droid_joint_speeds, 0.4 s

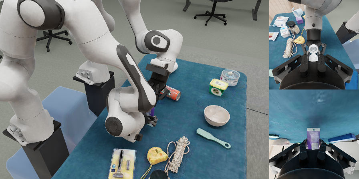R joints 29 24 -11 -136 100 126 -20, 444 38 58, 7 82 -57, -100 9 0, 44. L joints -30 6 18 -140 -62 132 86, 445 34 153, -6 -64 -76, -100 9 -1, 29. Camera 702 -627 796, -35 69 -63, 89 45 0

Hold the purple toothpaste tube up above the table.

[-0.14, 0.01, -0.03, -0.04, 0.04, -0.42, -0.13, 0.95, 0.14, 0.09, 0.04, 0.04, -0.35, -0.40, 0.38, 0.25]
